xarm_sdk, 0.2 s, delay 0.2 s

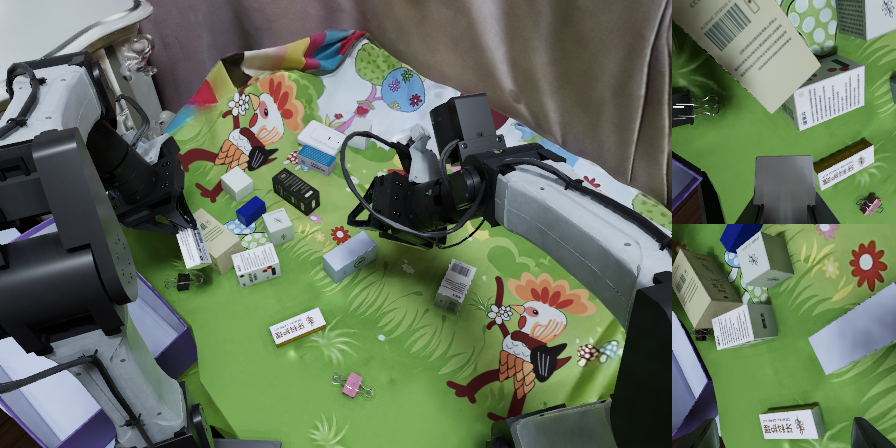R 287 -18 154, 26 63 -73, 11 -77 -63, 54. L 286 240 141, 3 -38 -92, 21 -90 38, 17. Camera -118 17 698, 60 2 -80, 4 -100 0
right.set_servo_cartesian([287.2, -17.9, 154.5, -139.4, -15.8, -4.9])
right.set_gripper_position(470)
left.set_servo_cartesian([286.1, 239.6, 141.2, 157.6, 3.1, 11.8])
left.set_gripper_position(150)

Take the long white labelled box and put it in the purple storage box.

right.set_servo_cartesian([289.2, 16.0, 157.7, -146.2, -18.6, 1.1])
right.set_gripper_position(530)
left.set_servo_cartesian([259.5, 301.7, 133.4, 166.4, 4.0, 15.8])
left.set_gripper_position(119)
